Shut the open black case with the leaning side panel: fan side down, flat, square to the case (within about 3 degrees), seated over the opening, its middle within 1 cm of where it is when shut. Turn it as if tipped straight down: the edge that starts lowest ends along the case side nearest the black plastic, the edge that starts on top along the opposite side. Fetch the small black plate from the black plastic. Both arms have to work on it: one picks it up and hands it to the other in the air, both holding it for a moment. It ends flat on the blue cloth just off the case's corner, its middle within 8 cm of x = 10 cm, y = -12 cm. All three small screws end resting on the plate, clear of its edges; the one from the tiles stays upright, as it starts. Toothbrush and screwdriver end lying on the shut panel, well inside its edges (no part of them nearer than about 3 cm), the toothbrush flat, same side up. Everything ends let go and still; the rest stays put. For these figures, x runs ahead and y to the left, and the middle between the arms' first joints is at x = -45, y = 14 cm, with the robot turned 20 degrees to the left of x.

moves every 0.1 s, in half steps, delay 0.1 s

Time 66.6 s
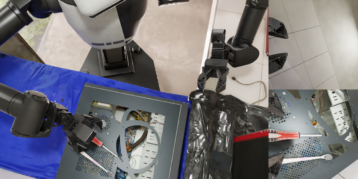C572 R464747276535591476443500418092e374668324 L567684308462454420409534523035e609663405

L504522454532492514500e496450469
L506534458537490513500e494448469
L507546463539490511500e492448469
L510554469537490509500e490452466
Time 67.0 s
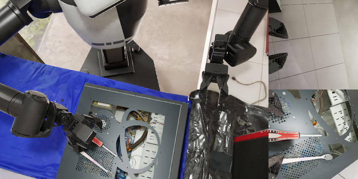C572 R464747276535591476443500418092e374668324 L570690296475474407404517521035e608652397

L514562474537488509500e489456464
L515570482539488509500e486458466
L515574490539488509500e484458466
L520578499539486507500e482460465
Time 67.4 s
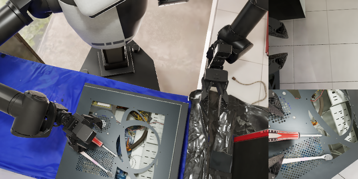C572 R464747276535591476443500418092e374668324 L574702292484496401401506515035e606644391

L521580509540486505500e480462467
L522580517538486505500e480464467
L525576524536484503500e480470469
L524574531534484503500e480472471
